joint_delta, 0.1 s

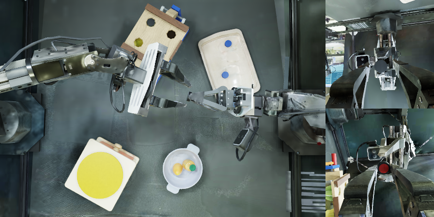R joints -15 -21 61 -19 -45 -75, 52 -76 269, 2 100 5, 1 -5 100, 20. L joints 19 3 9 -50 38 -118, 60 -56 270, -25 -80 -54, 96 -28 -3, 35. Camera -7 -7 856, 6 0 -100, 0 -100 0

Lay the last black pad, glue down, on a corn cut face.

R500500500500500500480 L497501496501499499496
